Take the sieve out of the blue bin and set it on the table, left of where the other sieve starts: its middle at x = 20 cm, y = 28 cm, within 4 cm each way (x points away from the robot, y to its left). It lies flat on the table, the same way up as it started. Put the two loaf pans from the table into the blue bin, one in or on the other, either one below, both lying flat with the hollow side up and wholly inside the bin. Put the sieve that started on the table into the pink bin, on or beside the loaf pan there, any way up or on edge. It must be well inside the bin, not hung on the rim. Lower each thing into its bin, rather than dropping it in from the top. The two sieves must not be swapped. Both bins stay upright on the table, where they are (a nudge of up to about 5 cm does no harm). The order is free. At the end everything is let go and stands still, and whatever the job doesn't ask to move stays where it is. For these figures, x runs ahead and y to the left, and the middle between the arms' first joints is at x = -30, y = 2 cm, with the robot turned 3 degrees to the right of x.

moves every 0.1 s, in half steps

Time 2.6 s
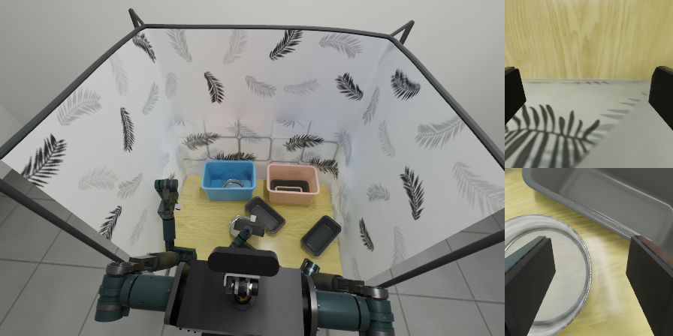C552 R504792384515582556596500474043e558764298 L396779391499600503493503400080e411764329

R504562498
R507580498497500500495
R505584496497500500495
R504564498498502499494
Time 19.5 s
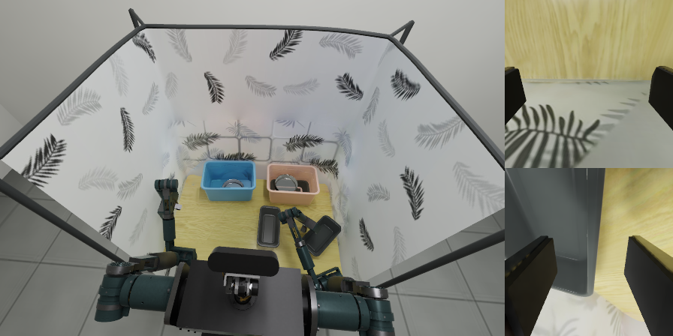C552 R589804383548587511434528570041e577770299 L396779391499600503493503400080e411764329

R525552504e494508478
R519538502500500500493e486506482
R513528500500500500493
R507514501500500500463
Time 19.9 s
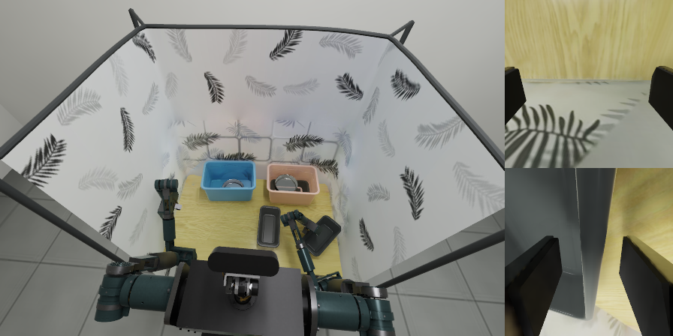C552 R593811384548587511434528570024e577771296 L396779391499600503493503400080e411764329

R503504500500500500465
R500500500500500500487
hold
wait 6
R477480500
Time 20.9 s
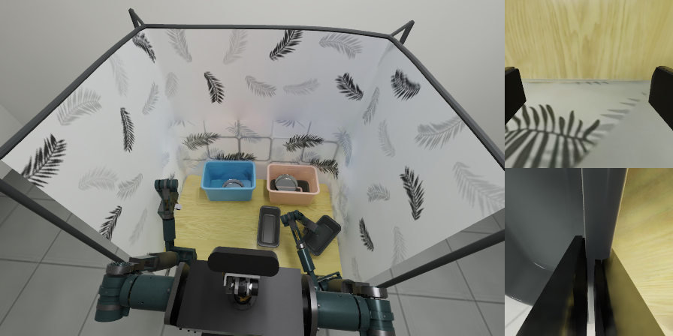C552 R593811383548587511434528570002e576771297 L396779391499600503493503400080e411764329

R454460500
R442424503500492503498
R442398506500484503498
R419420510500474503498
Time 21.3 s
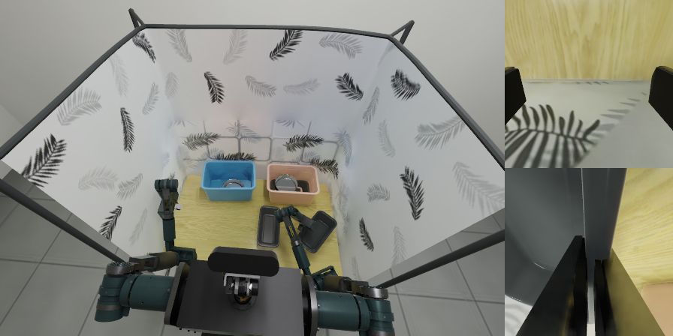C552 R581795383546587514428528564002e570768300 L396779391499600503493503400080e411764329

R392450512499464504498
R377470511499464504498
R375482511500466503498
R373486510500466500498
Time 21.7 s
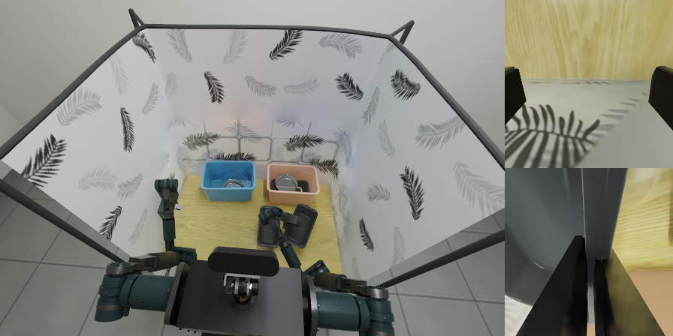C552 R555789386539589525413526542002e562764302 L396779391499600503493503400080e411764329

R371486509501466498498e469478517
R374486508501468498498e472478519
R373484510504468498498
R379498509504468498498
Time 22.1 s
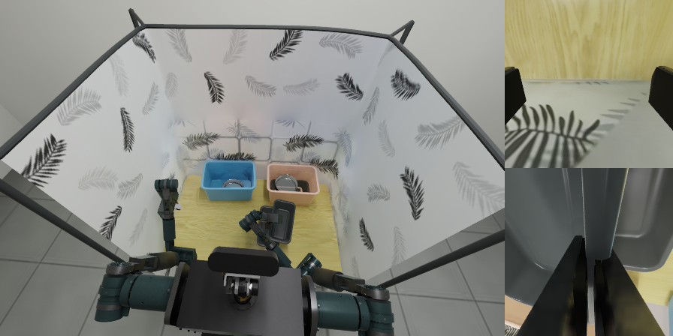C552 R527787388532588535406527520002e556760305 L396779391499600503493503400080e411764329

R385512507502470497498
R439524503501484498498
R486534505
R502524501
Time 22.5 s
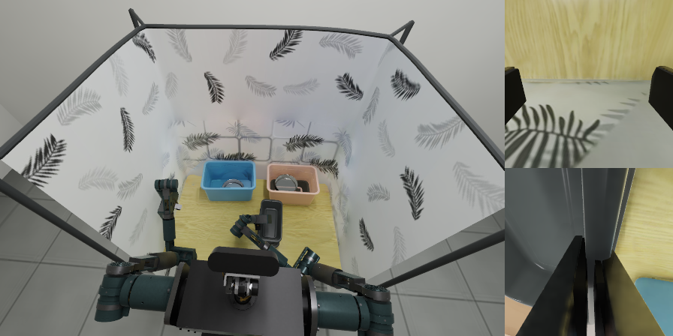C552 R516793389529587539404527510002e555757309 L396779391499600503493503400080e411764329

R501506498e491502488
Re490502490
hold
hold
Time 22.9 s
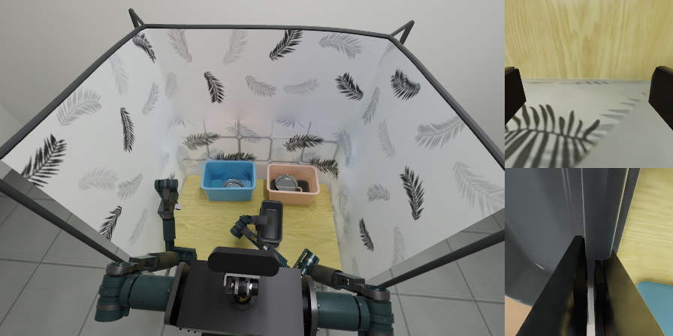C552 R516793388530587539404528510002e555758307 L396779391499600503493503400080e411764329

hold
hold
hold
R500514500502500504498
R499526502501500508498
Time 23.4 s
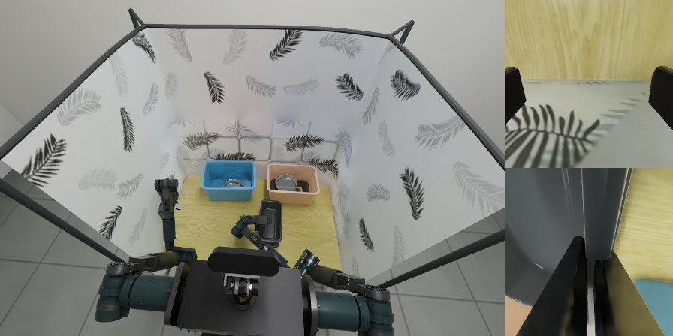C552 R515795389527588540404525510002e555759306 L396779391499600503493503400080e411764329

R500532500500500510498
R500536500501500511498e505518471
R501534498501502511498e500518467
R501532496500502510498
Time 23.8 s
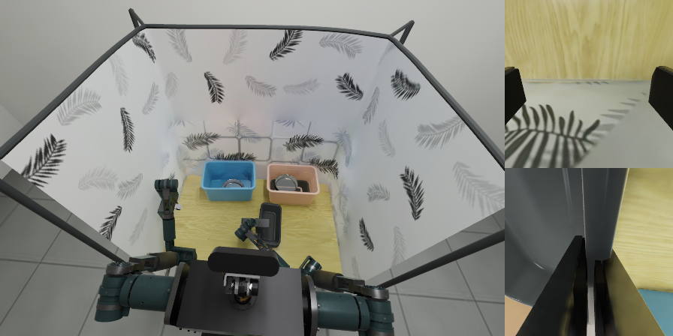C552 R515802388520589541402517511002e557762302 L396779391499600503493503400080e411764329

R501518498
R501504498
hold
hold
hold
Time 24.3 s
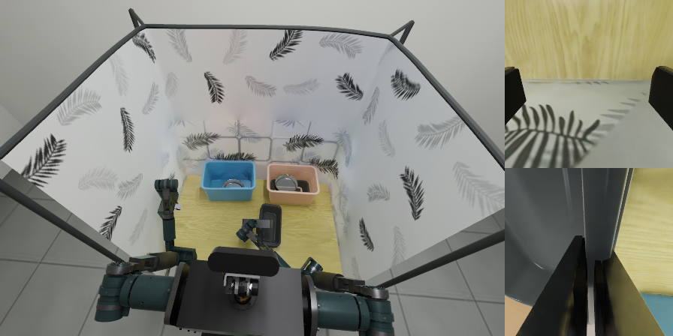C552 R516803388519589540402516511002e558763301 L396779391499600503493503400080e411764329

R500500500500500500520
R500500500500500500520
R500500500500500500507
hold
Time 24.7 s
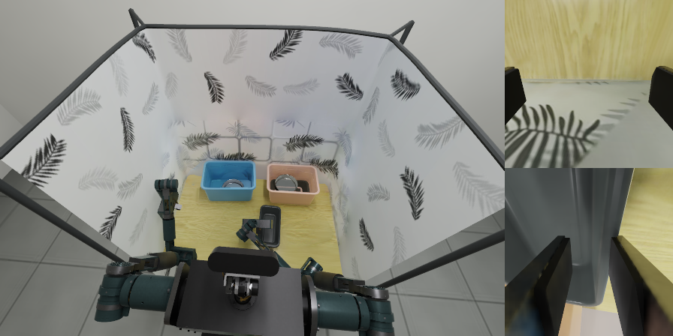C552 R516803388519589541402516511022e558763301 L396779391499600503493503400080e411764329

hold
hold
R503468500
R503436500
R545436497500506497500
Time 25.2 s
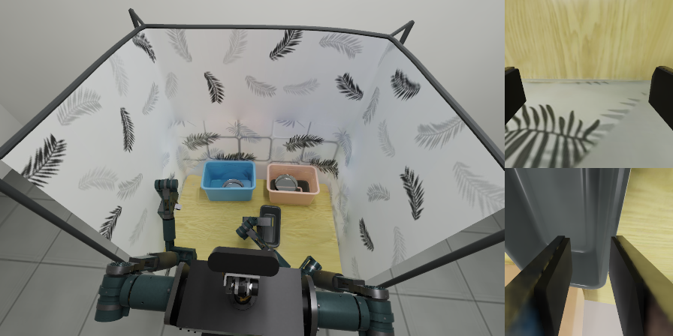C552 R518795388520589540402517512022e557762302 L396779391499600503493503400080e411764329

R592450493499514494500
R615470493501516496500e533522487
R626486492499518494500e539526480
R631496485501520493500
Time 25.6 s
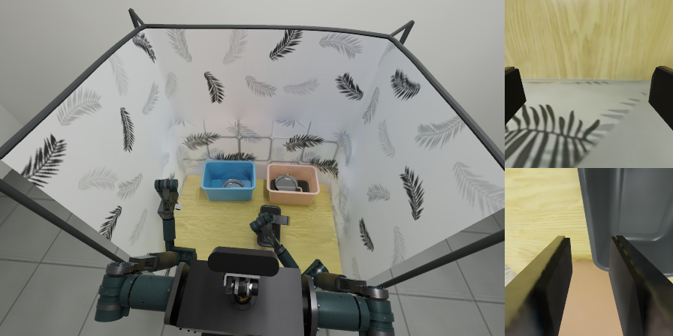C552 R542788386529588537405521524022e564766300 L396779391499600503493503400080e411764329

R631494488501520493500
R632494487501518493500
R631492488502518491500
R630494490502520491500e536516480
